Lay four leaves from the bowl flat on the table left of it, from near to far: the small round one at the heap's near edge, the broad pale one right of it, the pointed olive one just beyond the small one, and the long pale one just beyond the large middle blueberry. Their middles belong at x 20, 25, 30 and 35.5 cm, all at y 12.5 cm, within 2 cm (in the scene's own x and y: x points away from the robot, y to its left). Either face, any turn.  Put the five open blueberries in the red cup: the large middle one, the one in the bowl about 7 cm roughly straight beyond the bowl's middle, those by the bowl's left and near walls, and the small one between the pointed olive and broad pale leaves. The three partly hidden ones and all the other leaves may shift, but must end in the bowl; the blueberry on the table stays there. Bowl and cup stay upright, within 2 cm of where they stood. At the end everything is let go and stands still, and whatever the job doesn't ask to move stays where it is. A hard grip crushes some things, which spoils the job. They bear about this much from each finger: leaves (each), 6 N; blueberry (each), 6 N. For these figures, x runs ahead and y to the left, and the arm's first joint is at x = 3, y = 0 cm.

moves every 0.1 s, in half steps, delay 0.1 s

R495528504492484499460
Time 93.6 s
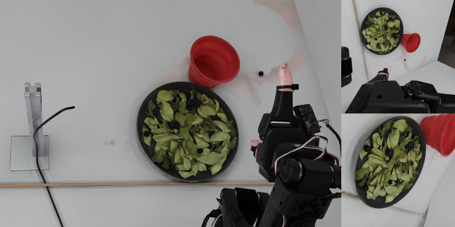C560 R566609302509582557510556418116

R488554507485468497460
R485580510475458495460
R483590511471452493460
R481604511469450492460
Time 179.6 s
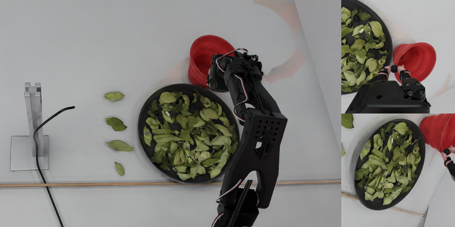C560 R571658352506592538495538408012

R511496525509420455500
R511496525508422454500
R512498527507422452500
R512500527507424450500
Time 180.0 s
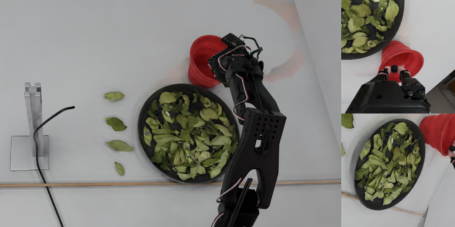C560 R572657357508588547567530432012

R513514528510426450500
R516526531511428448500
R513554525511456467500
R514572522515484487500
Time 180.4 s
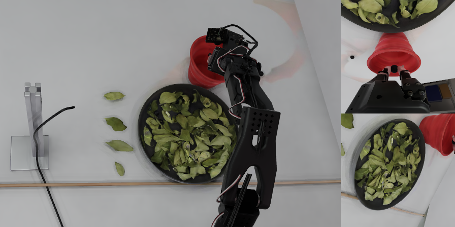C560 R574661363509581558597505478012

R511562509507496496500
R508540504
R505516503
R506506500
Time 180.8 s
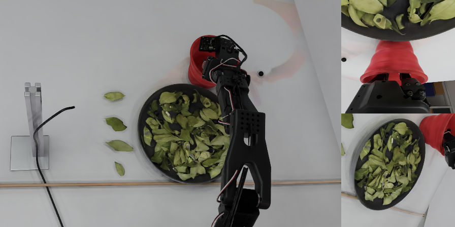C560 R574670365509577563598503482012

R504502499500500497508
R504500499502500499508
R506498500502500499506
R506502500
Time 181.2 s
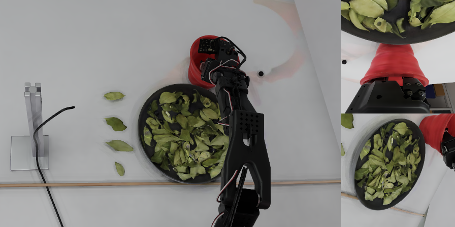C560 R574671365509578562598503482018

R504502499
R504500502
hold
hold
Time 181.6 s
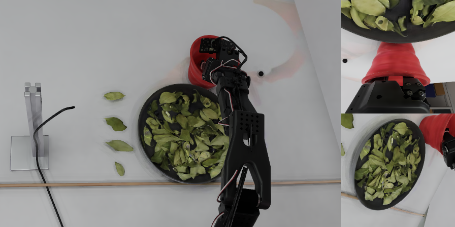C560 R575671365510577563598502482018

hold
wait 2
R497478497
R498456494497500500500
R496430483491504502500
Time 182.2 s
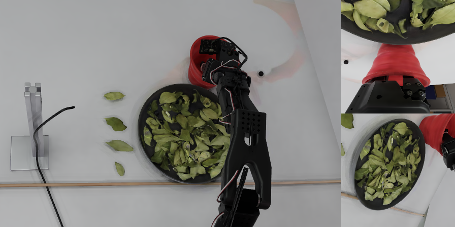C560 R575671364510578561598502482018

R495416473485508504500
R507436455484520509500
R519458442486528509500
R529476423483538511511
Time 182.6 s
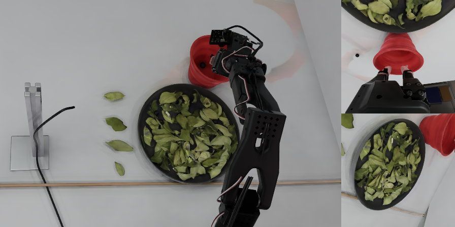C560 R576657357512584553596503474018

R536480415483546511511
R543482399482558510508
R550480385479570510500
R550478379480576507500
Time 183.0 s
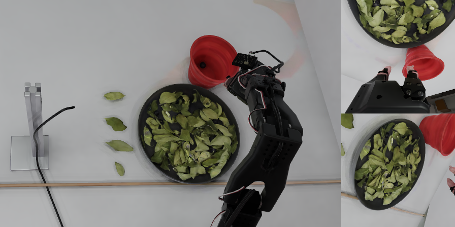C560 R582654342519590538584505446029

R550478379480582504500
R541482403486570502500
R532486426489556499500
R515490462494530500500
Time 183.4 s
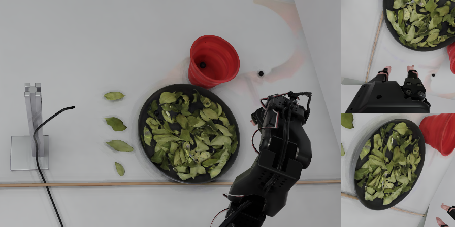C560 R593650317529595509540496409029

R504496486499510498500
hold
hold
hold
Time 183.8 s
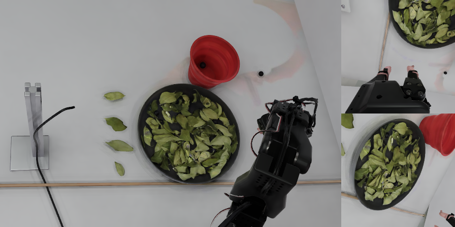C560 R594650314530595505533495406029

hold
hold
hold
hold
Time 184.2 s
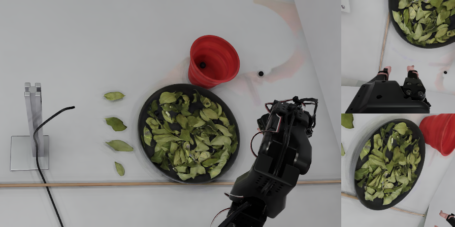C560 R594650314531595505533495406029

hold
hold
hold
hold
